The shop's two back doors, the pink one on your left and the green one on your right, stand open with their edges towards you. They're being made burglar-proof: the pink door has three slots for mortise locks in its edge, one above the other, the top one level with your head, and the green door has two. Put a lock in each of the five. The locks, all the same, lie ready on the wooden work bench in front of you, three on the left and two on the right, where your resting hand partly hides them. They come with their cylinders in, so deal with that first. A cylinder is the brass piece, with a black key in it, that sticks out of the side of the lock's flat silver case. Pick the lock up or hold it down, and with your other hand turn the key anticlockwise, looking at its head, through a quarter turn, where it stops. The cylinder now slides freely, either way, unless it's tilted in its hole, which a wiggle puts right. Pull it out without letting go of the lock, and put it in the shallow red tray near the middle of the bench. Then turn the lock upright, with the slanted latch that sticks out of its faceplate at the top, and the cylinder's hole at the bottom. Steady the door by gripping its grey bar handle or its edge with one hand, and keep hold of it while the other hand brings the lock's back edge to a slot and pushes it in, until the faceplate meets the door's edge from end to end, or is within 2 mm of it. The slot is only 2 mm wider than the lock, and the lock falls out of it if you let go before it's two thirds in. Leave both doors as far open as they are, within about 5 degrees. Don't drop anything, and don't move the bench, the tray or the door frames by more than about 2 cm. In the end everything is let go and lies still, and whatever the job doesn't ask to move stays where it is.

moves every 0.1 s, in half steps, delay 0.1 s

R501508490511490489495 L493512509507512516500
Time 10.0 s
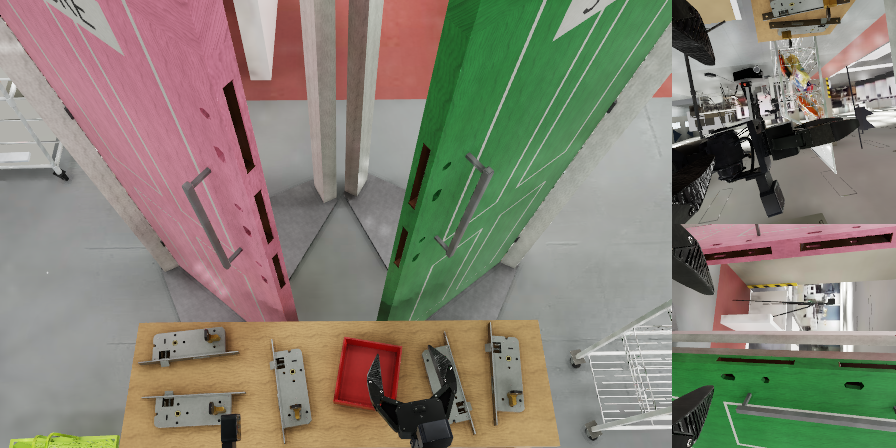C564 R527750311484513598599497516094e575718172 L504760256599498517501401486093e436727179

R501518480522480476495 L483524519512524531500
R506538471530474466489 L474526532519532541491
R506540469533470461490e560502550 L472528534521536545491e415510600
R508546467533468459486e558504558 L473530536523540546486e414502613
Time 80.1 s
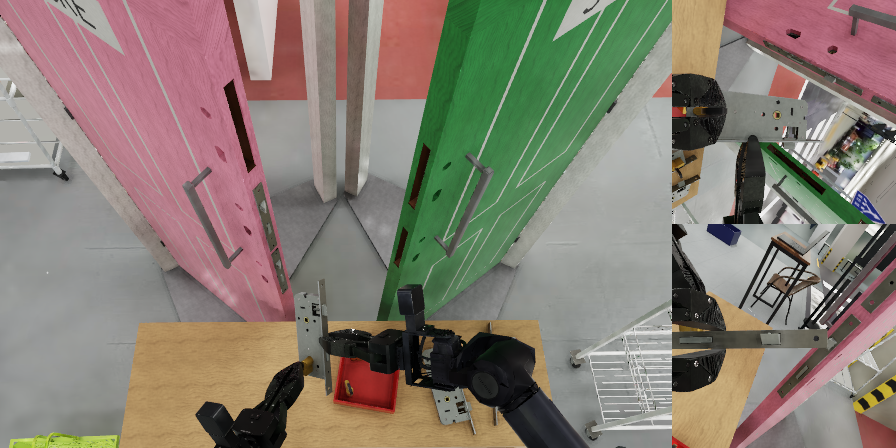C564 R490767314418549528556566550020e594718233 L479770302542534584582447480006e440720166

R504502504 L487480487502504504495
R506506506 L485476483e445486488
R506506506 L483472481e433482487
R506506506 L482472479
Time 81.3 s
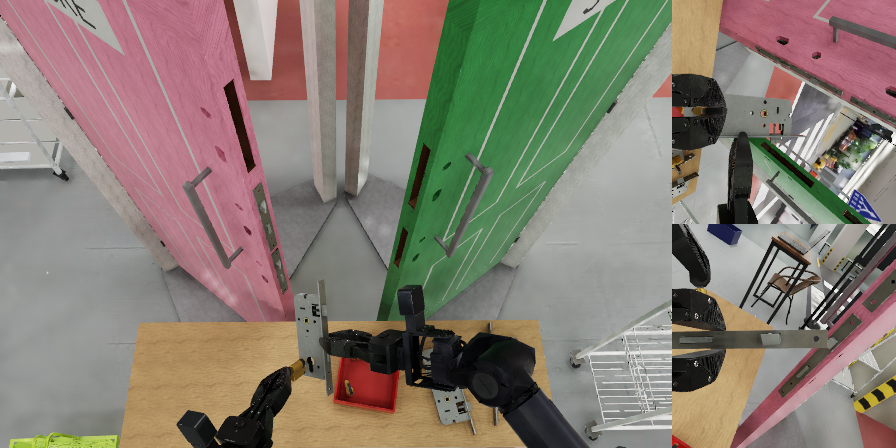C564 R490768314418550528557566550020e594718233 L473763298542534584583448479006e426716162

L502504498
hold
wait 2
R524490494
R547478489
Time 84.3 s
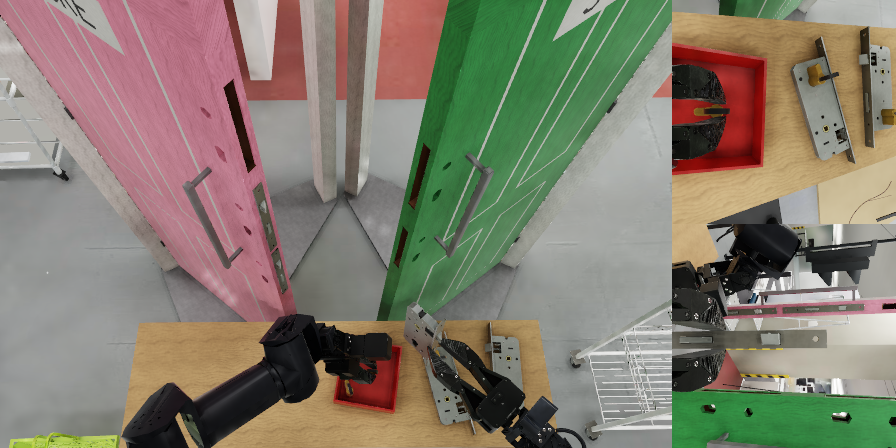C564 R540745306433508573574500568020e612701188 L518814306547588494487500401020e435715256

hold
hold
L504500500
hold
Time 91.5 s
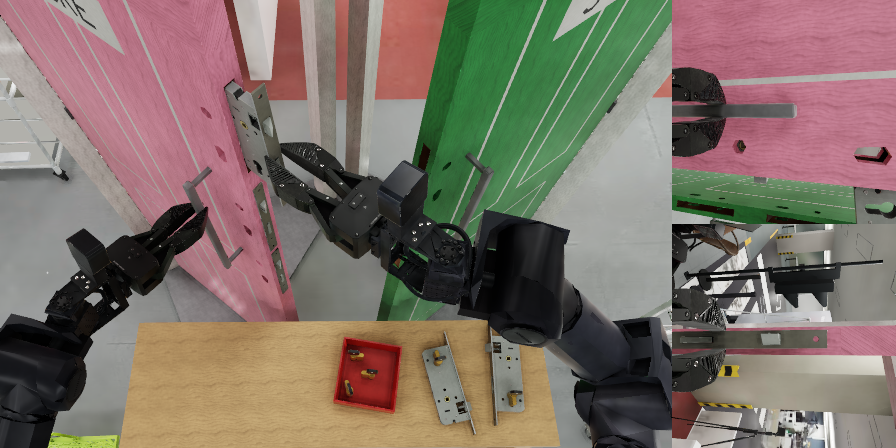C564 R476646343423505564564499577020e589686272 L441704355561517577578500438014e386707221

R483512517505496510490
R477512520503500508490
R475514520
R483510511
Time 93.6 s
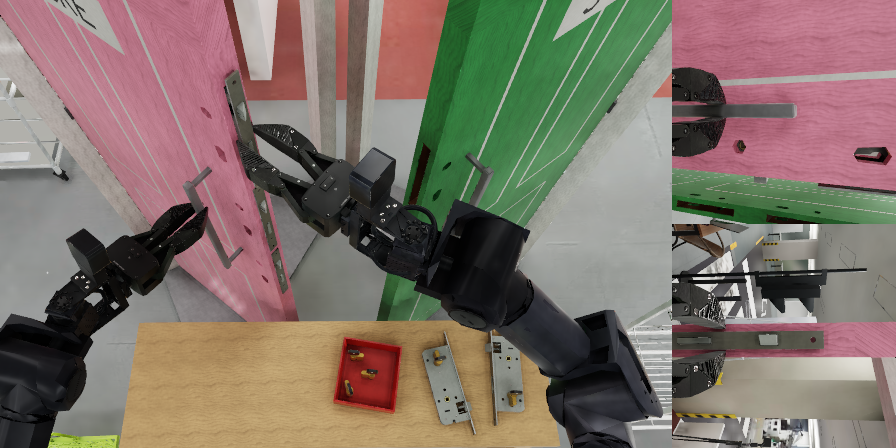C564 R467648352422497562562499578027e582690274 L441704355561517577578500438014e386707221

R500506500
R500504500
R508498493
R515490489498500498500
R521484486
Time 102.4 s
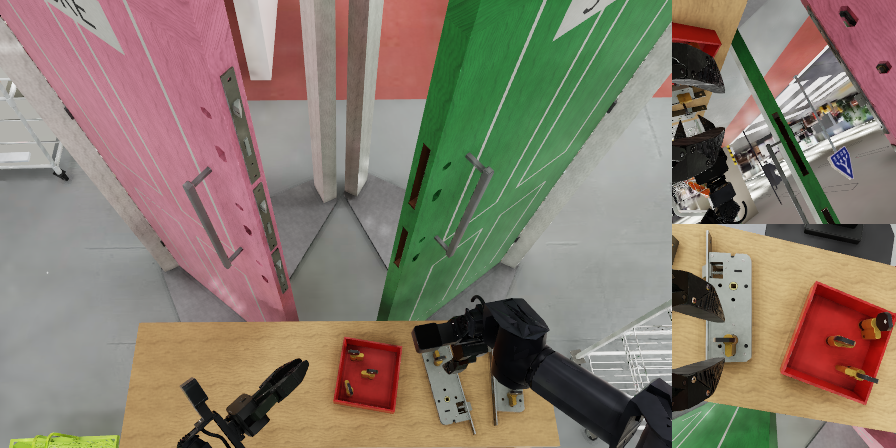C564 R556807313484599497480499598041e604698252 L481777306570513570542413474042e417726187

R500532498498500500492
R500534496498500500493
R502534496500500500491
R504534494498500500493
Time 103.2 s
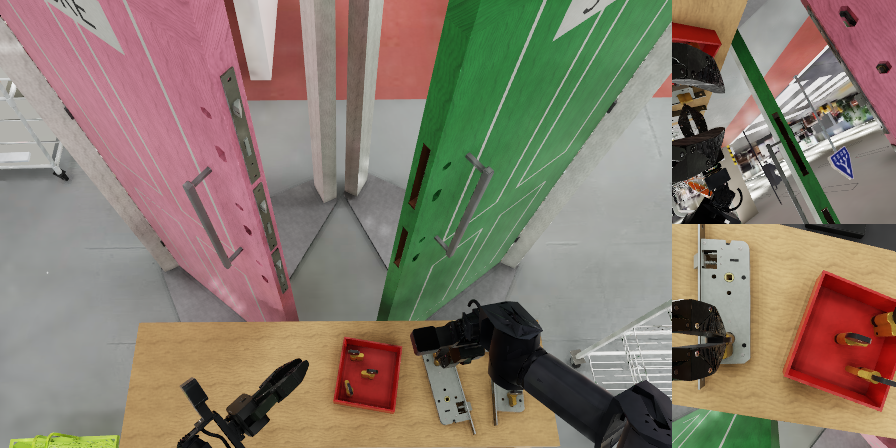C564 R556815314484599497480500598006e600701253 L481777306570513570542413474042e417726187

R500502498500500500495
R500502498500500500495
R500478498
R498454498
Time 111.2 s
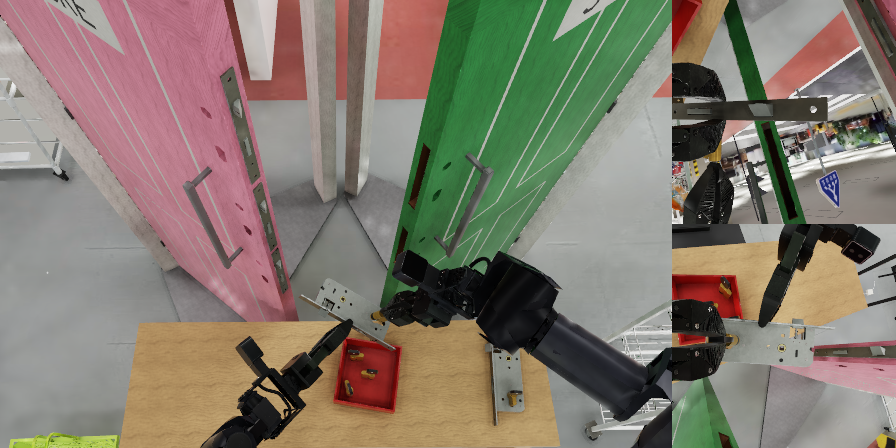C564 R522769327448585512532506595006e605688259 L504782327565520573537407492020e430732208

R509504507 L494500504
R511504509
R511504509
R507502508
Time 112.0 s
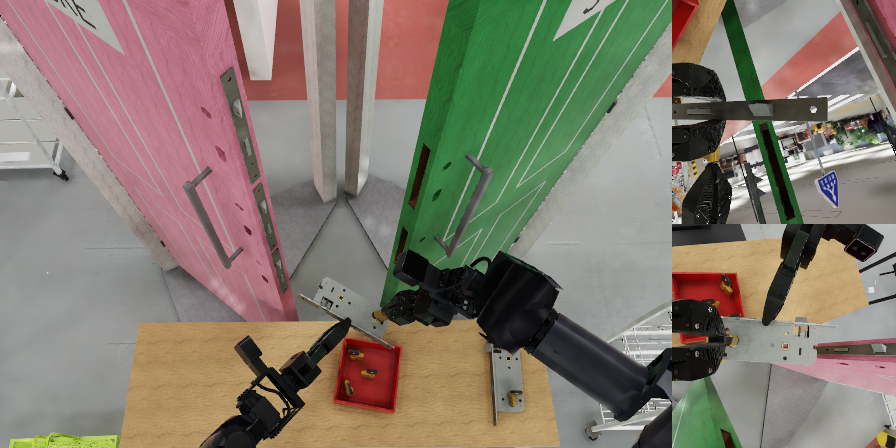C564 R523769328449585513532505595006e605688258 L504782328565520573537408492020e429732207

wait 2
L488500475
L476500450
R501522488497506490495 L456504421502502504490
R500546476494512478495 L445502408505504510490
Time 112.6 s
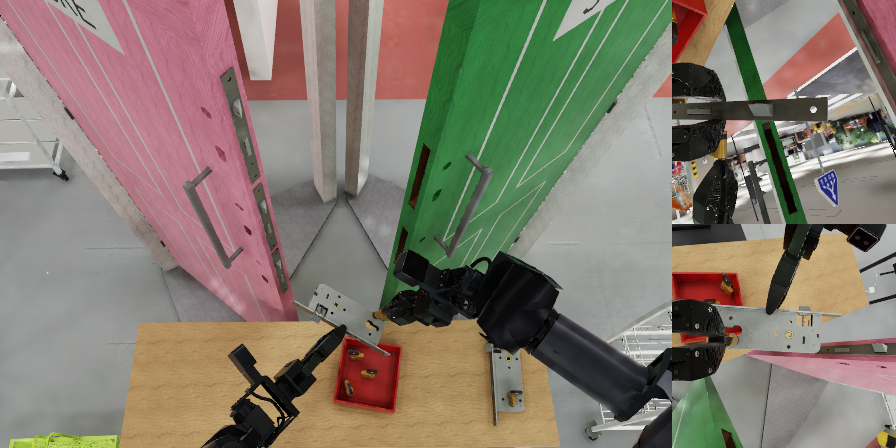C564 R524770328451586514534504594006e604689259 L500781322565519574538408491020e425730202

R491574453488516469495 L416490426518510525490
R490594443485520461495 L400478445527516538490
R492604444485520465495 L406476471527514536490
R493602454488516473495 L430480479520512529490
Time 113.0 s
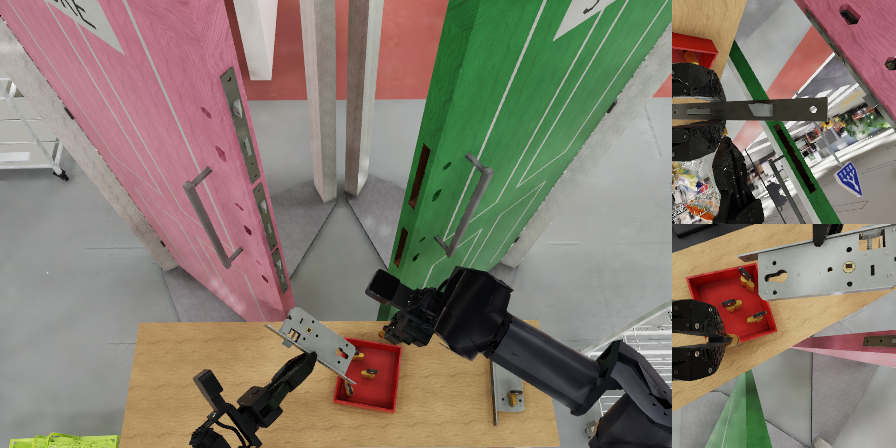C564 R524786320474596513546501589006e594696263 L483779309567522571553419475020e411724192

R500600472491510483495 L469492484509506513490
R499598484493506492495 L490496495
R505582492 L502498498
R503566490
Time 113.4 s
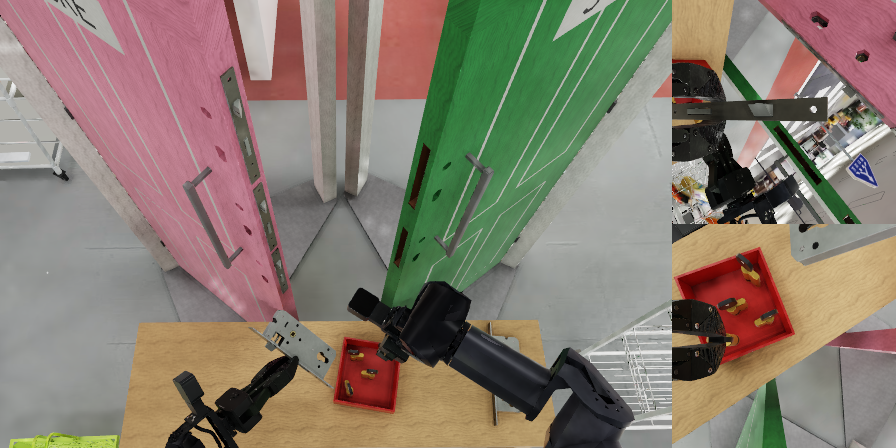C564 R524805317485598510552500585006e582705263 L476777307567524570559426468020e404721190

R500546496
R500536496
R500520494500498500520
R500506494500498500520
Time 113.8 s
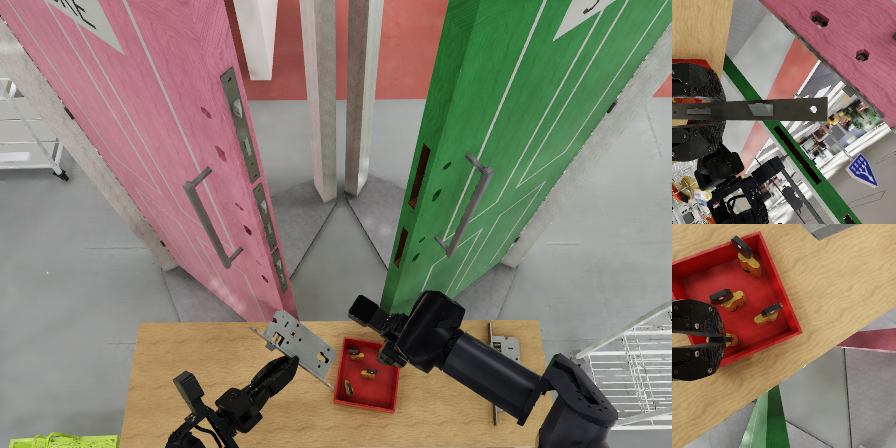C564 R524813316486599509553500585007e579707262 L476777307567523570559426468020e404720190

R500502496500500500517
R500502496500500500507
R498502496
hold
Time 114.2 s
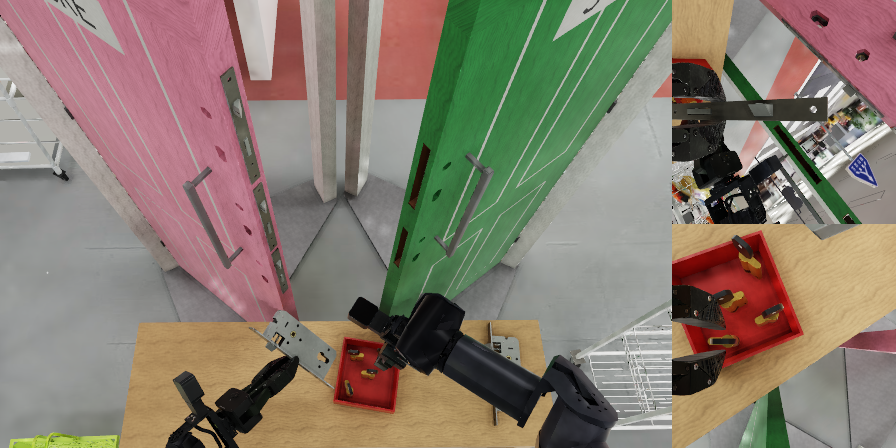C564 R524814316486598510552499585024e579708262 L476777307567523570559426468020e404720190

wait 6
R500472498
R500444498
R509404515506502506500
R516380523511504511500
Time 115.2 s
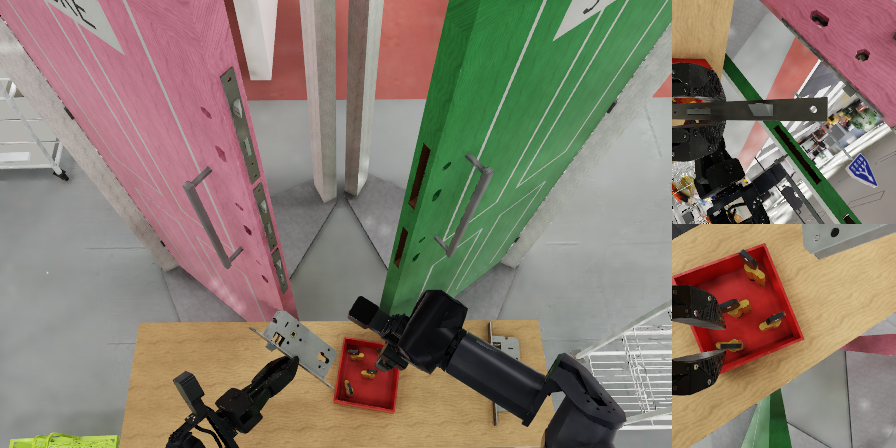C564 R524807314485598509553500585024e583706261 L476777307567523570559426468020e404720190

R539376539524508524500
R552384546535512536500
R575394545537516539507
R567394543539514541507
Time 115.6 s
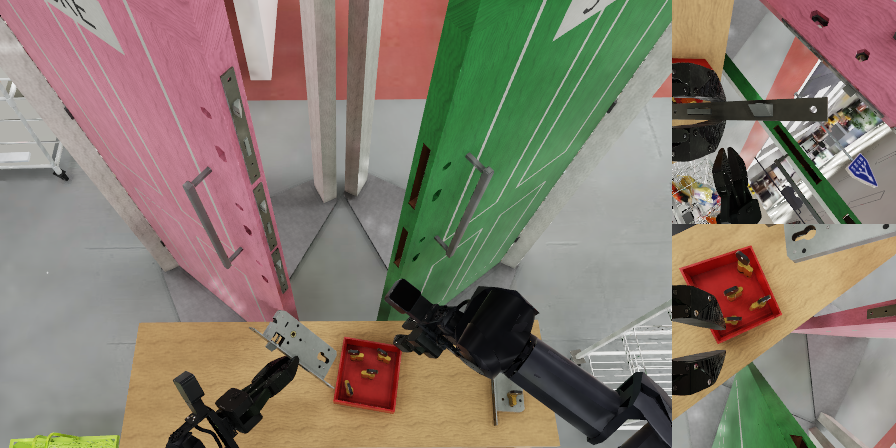C564 R533783323468590528559496581025e603699250 L476777307567523570559426468020e404721190

R573396545539516541508 L519486517509504511490
R573400541537516541505 L537472535516510523490
R579402542537516539506 L563446560526516532490
R581404542537516539505 L572434575533518540490
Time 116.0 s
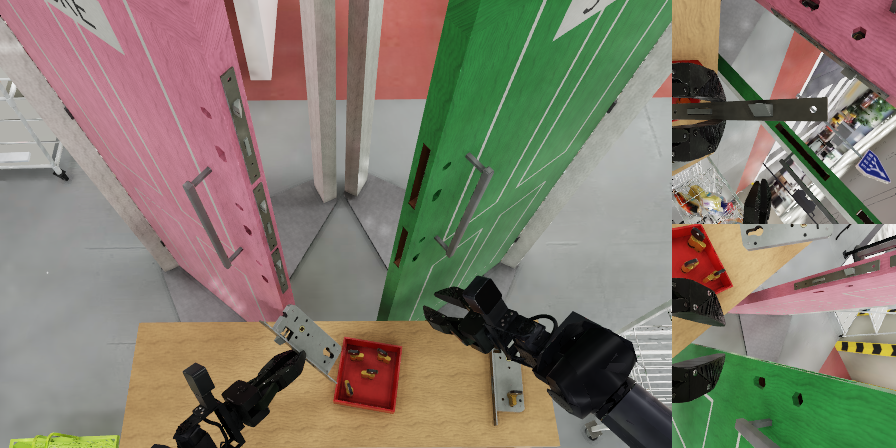C564 R546760333447564555569494572033e622686230 L481774311567527569566435461020e405722194

R579410544535516538507 L580426582535520542490
R575416545533514538505 L582422584537520543490
R558428554531514534500 L583420586539520543490
R545440565526514528500 L585420586537520543490e534504610
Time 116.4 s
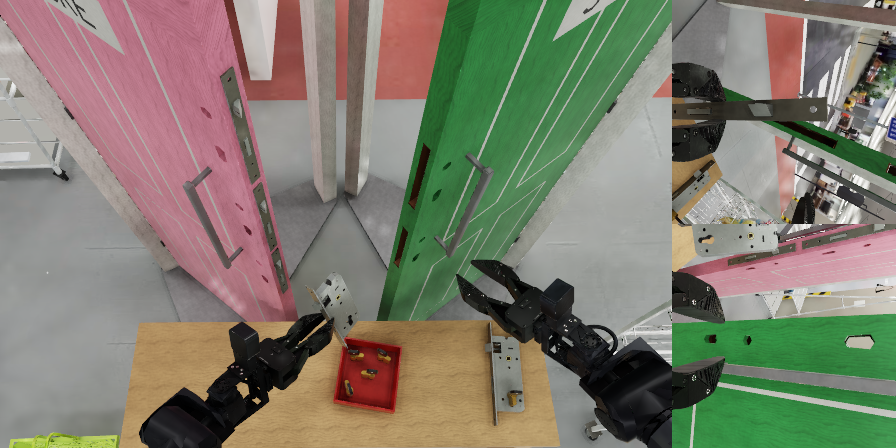C564 R559740343440531573577497564039e625681223 L496763326567533566574469440020e407724211

R505468566515508517500 L578436581531516536490e543502601
R483488569509504507500 L574446577526512526490
R466496561504502502495 L555482562515506515490
R468506552502502500495 L542504551506502506490
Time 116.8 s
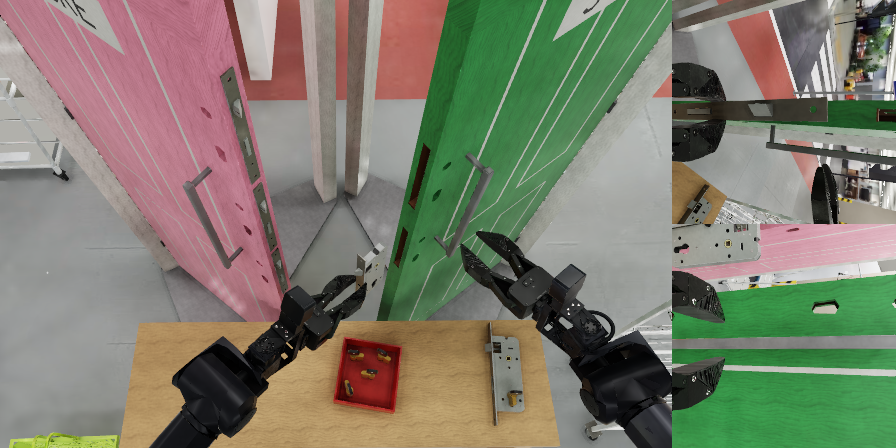C564 R559735355441517579580500560040e620692226 L512753341567535566571498429020e414724229

R482502531502500500461 L520510529
R495500512500500500463 L507500512
R504500504500500498473 L498494506
R498500498500500500487 L496496506
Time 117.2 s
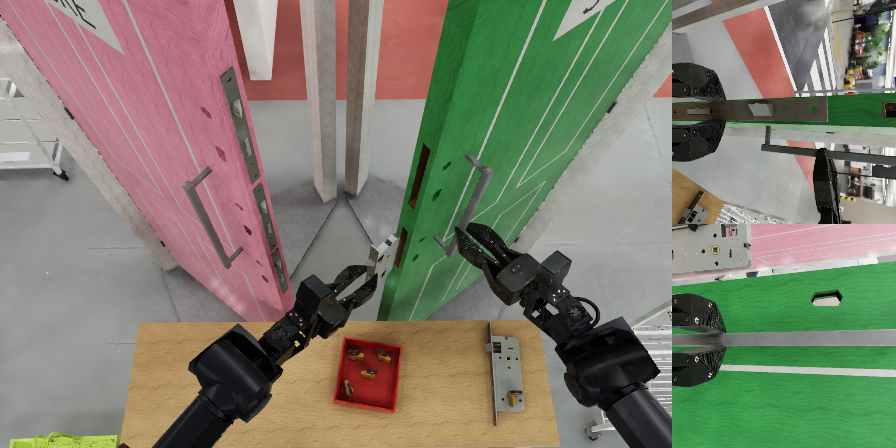C564 R556736361441516579580500560014e616697230 L516754345567536565570500429020e419724234

R498500498500500500487 L498496506
R498500498500500500487 L498496506
L498498504
hold
hold
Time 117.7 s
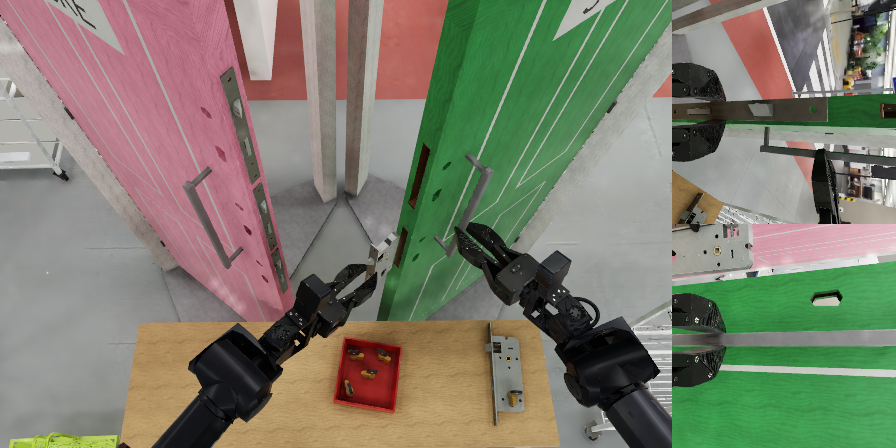C564 R556736361441516579580500559014e616697230 L516754345566535566570501429020e419724234

hold
L507500508
L515500513502500498490
L519498515
L519502513502500496490
L515500509
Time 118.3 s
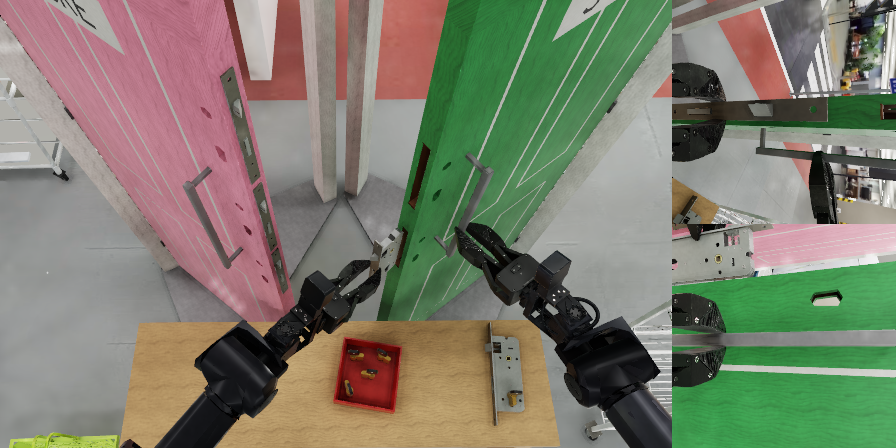C564 R556736361442516579580500559014e616697230 L518754348567534567570501429020e422724236

L510502505
L506502504
L504502502502500498490
L504500500
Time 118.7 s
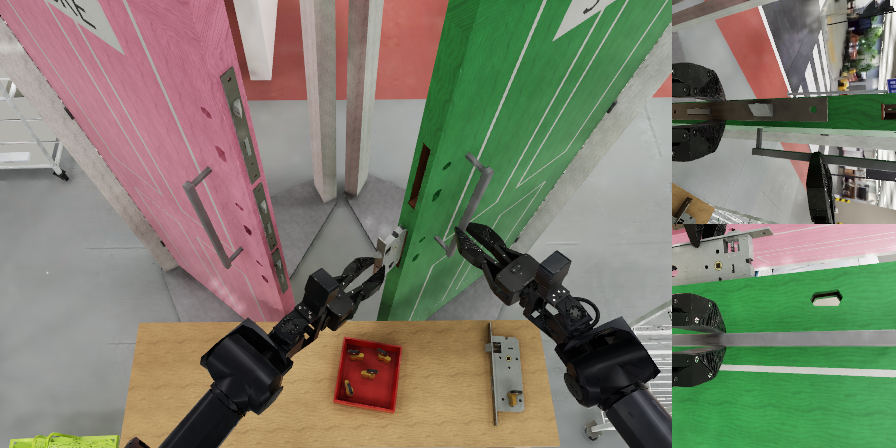C564 R556736361442516579580500559014e616697230 L520754349567533567571500429020e423725237

L504504498e490496505
L506502496502500498490e490494507
L506502496
L508504493
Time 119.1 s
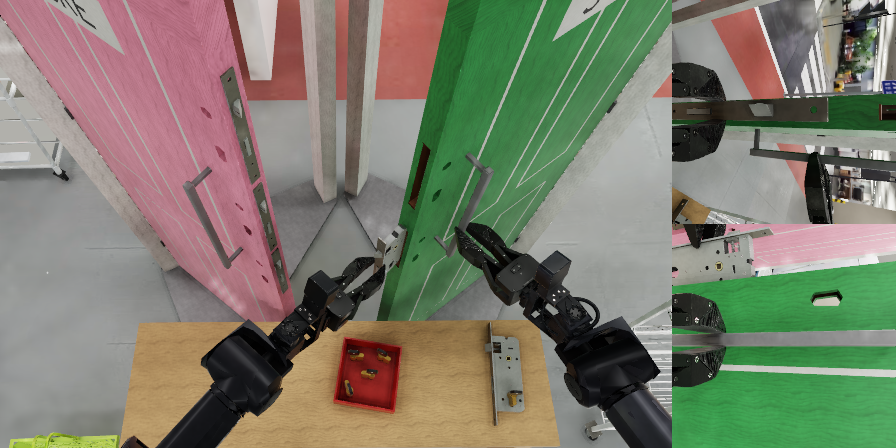C564 R556736361442516579580500559014e616697230 L520754349567531568571500430020e422724237

L508502493
L506504498502506498490
L506504500502510496490
L502506504502514498490
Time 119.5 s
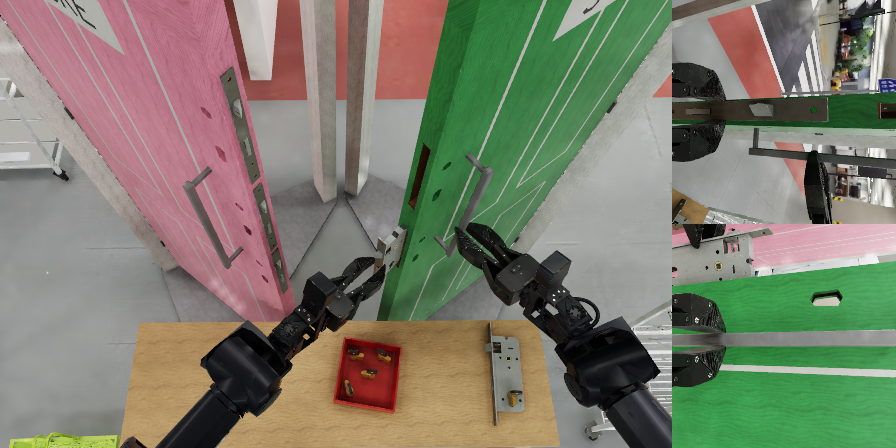C564 R556736361442516579580500559014e616697230 L520754349568529567570501429020e422724237

L500500500500500500490
L500500500500500500490
L507498491
hold
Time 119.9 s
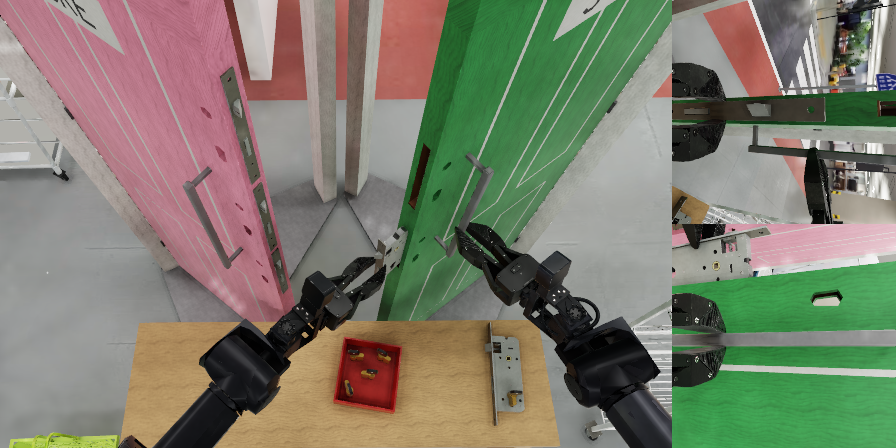C564 R556736361442516579580500559014e616697230 L520754349570528565568501427020e422724238

hold
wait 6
L502502502502506498490
L500504504504510494490
L501510508506510494490
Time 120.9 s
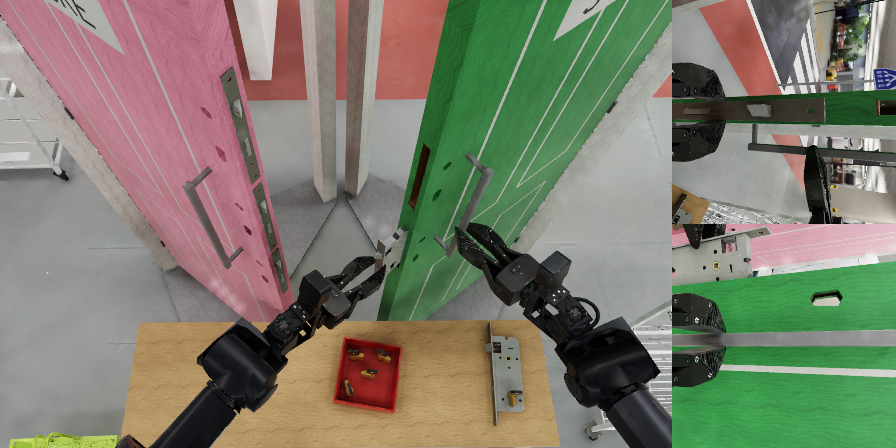C564 R556736361442516579580500559014e616697230 L520754350573526563565500424020e422723239

L503514508506508494490
L505520508504506496490
L505524508504504496490
L505532508504504496490
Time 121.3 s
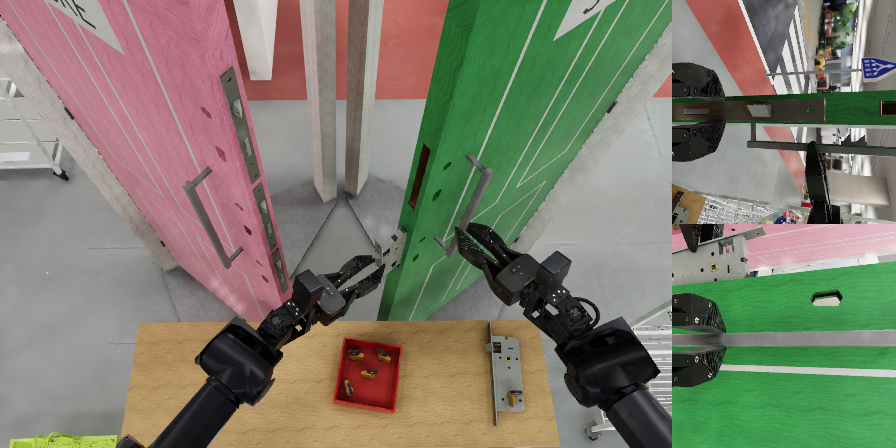C564 R556736361442516579580500559014e616697230 L521757351578520560561500421020e424723240

L504540506504502496490
L509528509496500504490
L515510511491500511490e494486525
L523494518493500511490e494480532
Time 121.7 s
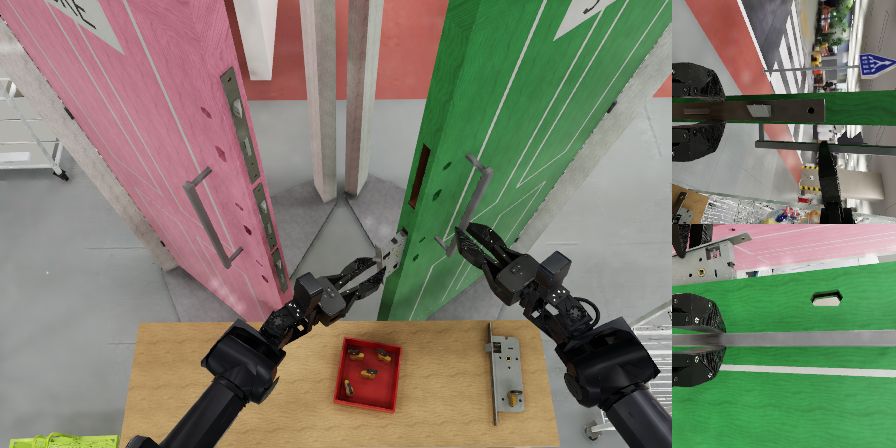C564 R556736360442516579580500559014e617697230 L522762352579520558560500420020e428723243

L523496518495500510490
L521496516495500508490
L513498509496500506490
L511500509
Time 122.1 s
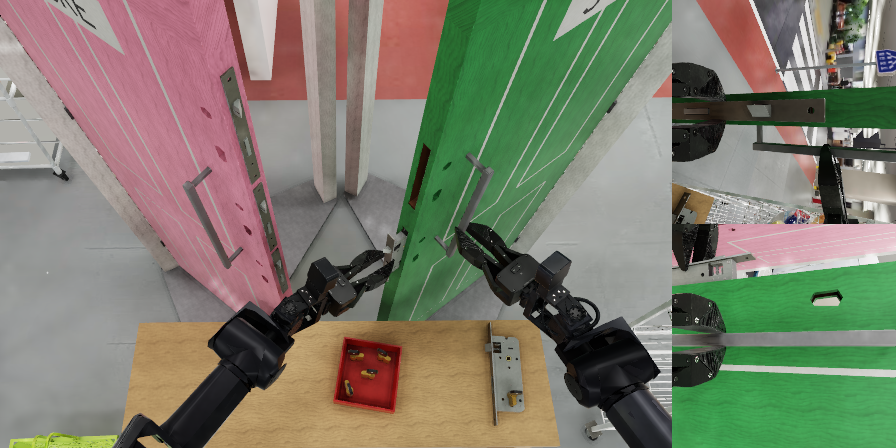C564 R556736360442516579580500559014e617697230 L526761355578527557559500419020e429720248

L513502509
L515504511498498502490
L513504511e505488520
L509504507e499486518
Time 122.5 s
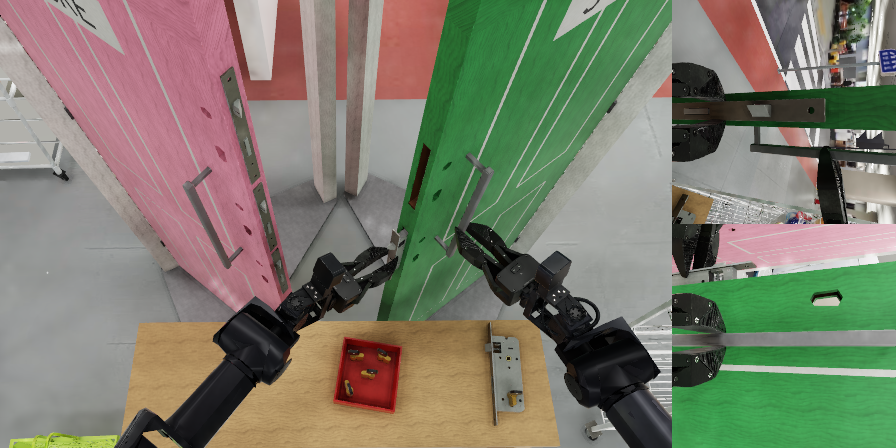C564 R556736360442516579580500559014e617697230 L528761357577528557560500420020e430719250

L506506506
L508506505
L506506504
L502506502
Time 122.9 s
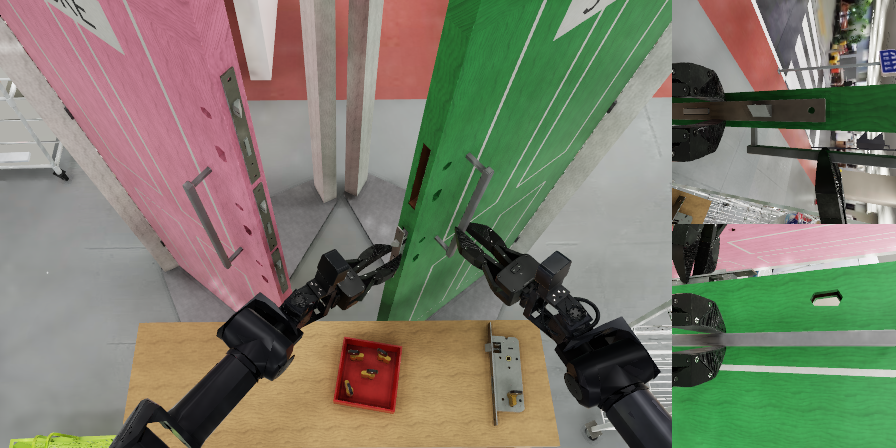C564 R556736360442516579580500559014e617697230 L530761358577528557560500420020e431717252

L500506500
L500506500
L500506500
L500506500
L500506500
L500506500
L500506498
L500506498
L498504498
L498504498
L500504498
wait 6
L498502500498500502514
L500502500498500502508
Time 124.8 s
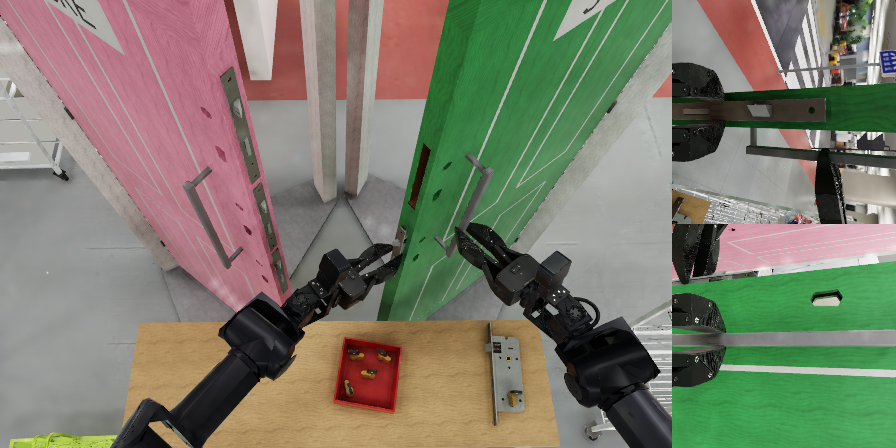C564 R556736360442516579580500559014e617697230 L530761358577529557560500420020e432717252

L500502500500502500506
L496496504
L496496506
L498494506
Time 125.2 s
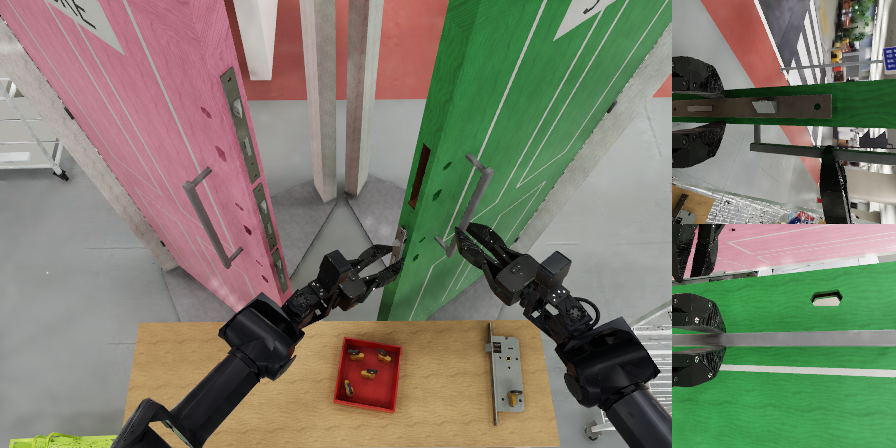C564 R556736360442516579580500559014e617697230 L530762358577530556559500419027e431717252

L498494504
L490490497498498502500
L479486489496498504500
L475482486496500504500
L473486484496500504500
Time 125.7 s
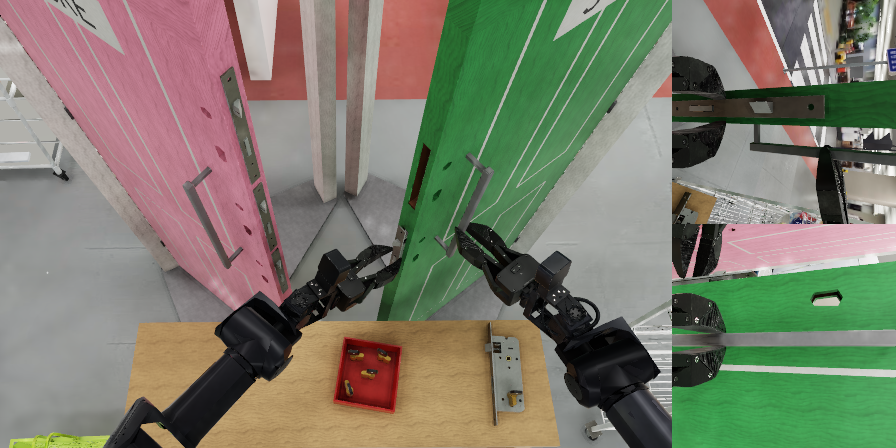C564 R556736360442516579580500559014e617697230 L528760356576532556559500420027e428717252

L483490491
L492496499500500500481
L498502500500500500481
L498500500500500500485
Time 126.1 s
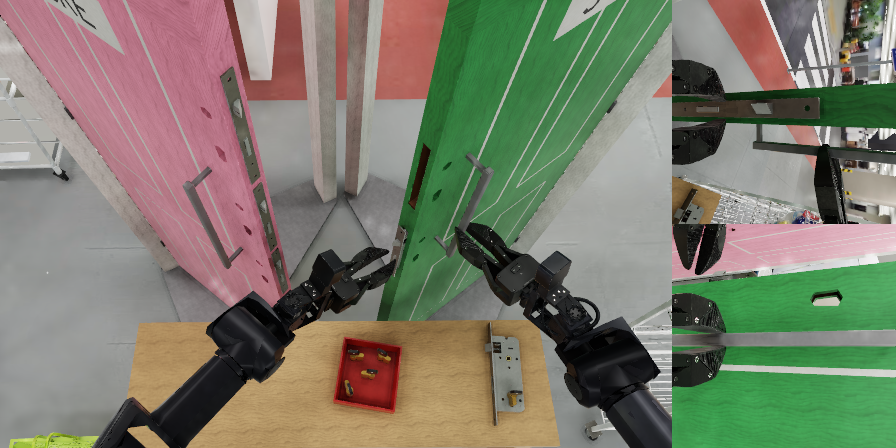C564 R556736360442516579580500559014e617697230 L526758355576534556559500420018e424717251

L498500500500500500494
hold
hold
hold
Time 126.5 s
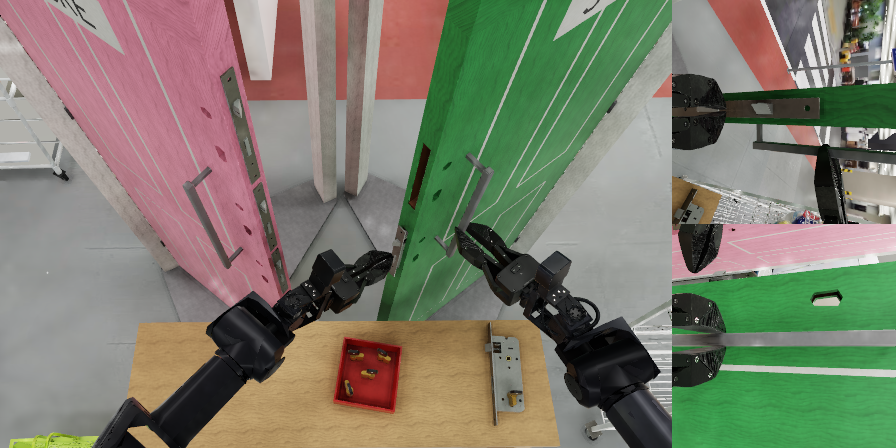C564 R556736360442516579580500559014e617697230 L526759355576534556559500420005e424717251

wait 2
L507502508
L511504513
L511502511
L511500507
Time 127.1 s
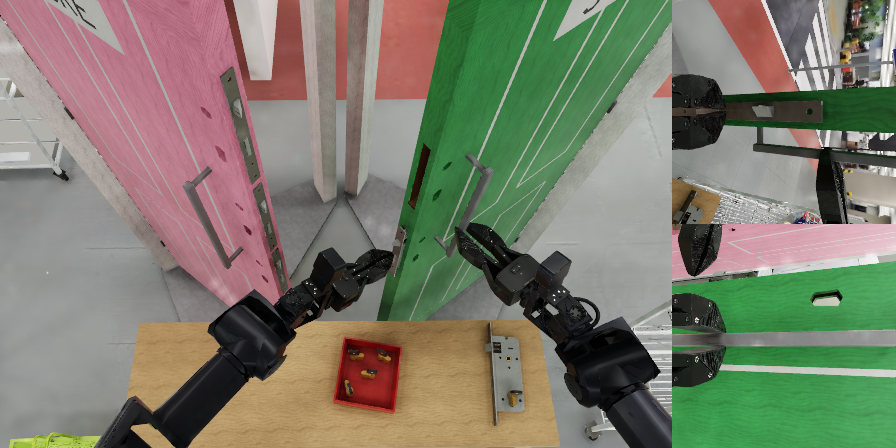C564 R556736360442516579580500559014e617697230 L527759356576534556560499420005e426717252

L513502507e507490516
L515502509e509488517
L511500507
L512496503
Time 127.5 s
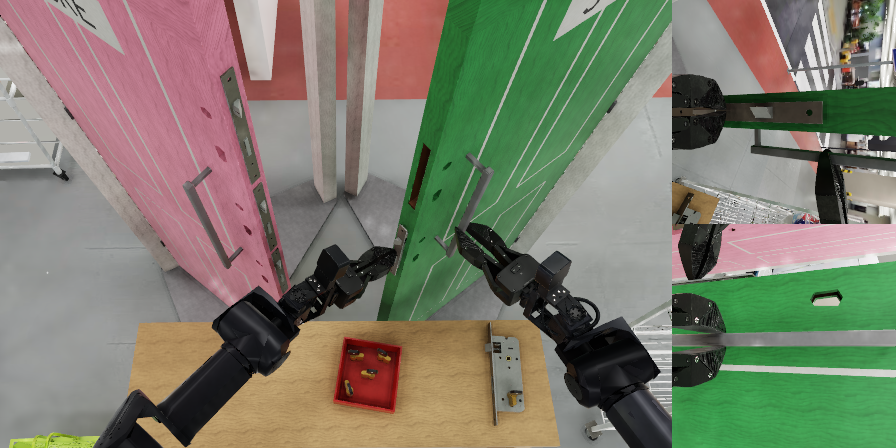C564 R556736360442516579580500559014e617697230 L528760358576534556560500420005e427715254

L514490501
L512492499
L508494499
L508496499
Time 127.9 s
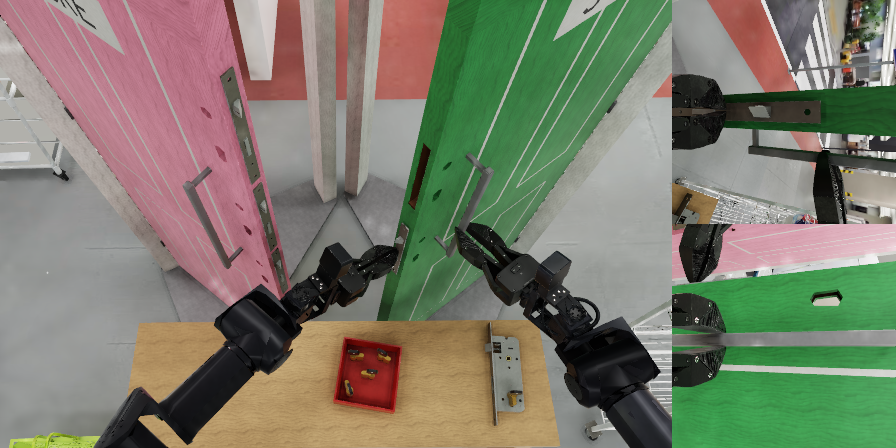C564 R556736360442516579580500559014e617697230 L529759358575534556560500420005e428715255

L508496499
L506496500
L506496500
L504498500
